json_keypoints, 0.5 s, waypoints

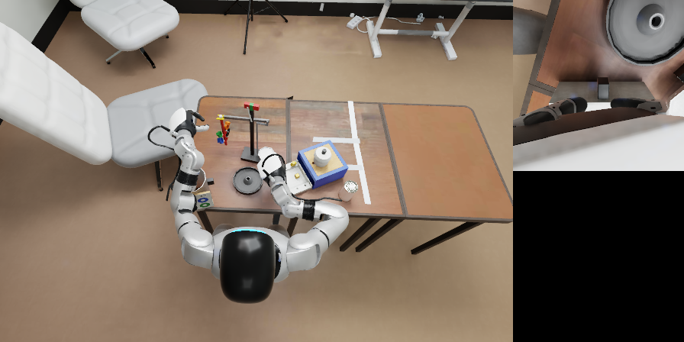R 338 -73 91, 9 -14 -99, 90 43 2, 26, tips -20 115 169, -21 153 173, -20 111 95, -39 113 88, -57 125 83. L 495 195 228, 47 -61 -64, 81 58 5, 23, tips 5 117 169, 5 152 171, 13 112 98, 34 115 95, 53 125 92. Camera -173 -20 1067, 49 1 -87, 4 -100 0
{"right": {"points": [327.8, -55.9, 209.6, 317.3, -82.5, 90.8, 358.9, -62.7, 91.6], "thumb": [-19.5, 115.3, 169.0], "index": [-20.5, 152.7, 173.2], "middle": [-19.9, 111.3, 94.5], "ring": [-39.5, 113.5, 88.4], "little": [-57.4, 124.9, 83.5]}, "left": {"points": [438.1, 268.4, 304.2, 512.4, 207.8, 228.8, 477.3, 182.9, 226.5], "thumb": [5.3, 117.0, 169.0], "index": [5.0, 152.3, 171.3], "middle": [13.4, 112.2, 97.6], "ring": [33.7, 114.5, 94.8], "little": [53.0, 124.6, 92.0]}}

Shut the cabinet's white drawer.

{"right": {"points": [325.6, -46.4, 199.1, 317.2, -79.8, 81.1, 365.8, -56.3, 83.3], "thumb": [-19.5, 115.6, 168.9], "index": [-20.5, 152.4, 173.1], "little": [-57.4, 125.0, 83.3]}, "left": {"points": [438.2, 268.2, 304.0, 513.4, 208.3, 228.7, 476.3, 182.1, 226.2], "index": [5.0, 151.7, 171.0]}}
